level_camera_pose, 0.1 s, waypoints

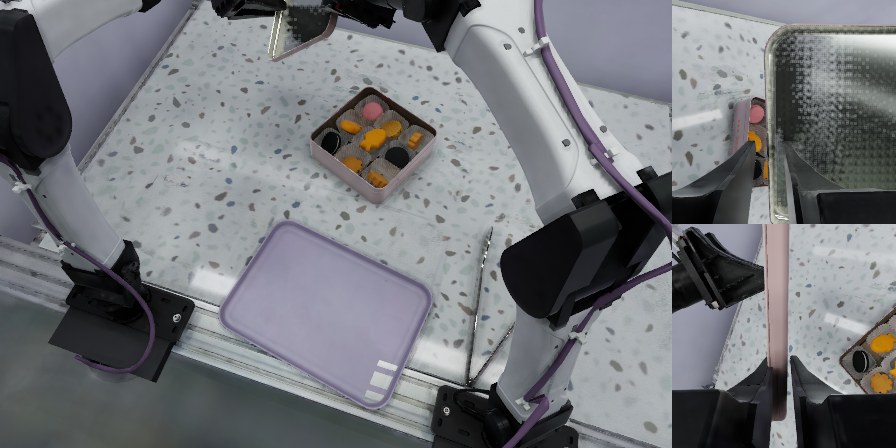R -2 383 518, -42 45 79, 82 56 11, 12. L -98 474 632, 81 36 45, 56 -71 -43, 24. Camera 718, 0 89 45, 100 0 0
R500596380458545579582556511012 L475619408581536545556429457024

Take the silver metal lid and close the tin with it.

R499596379457547577582556511000 L467613407581537546557429458024
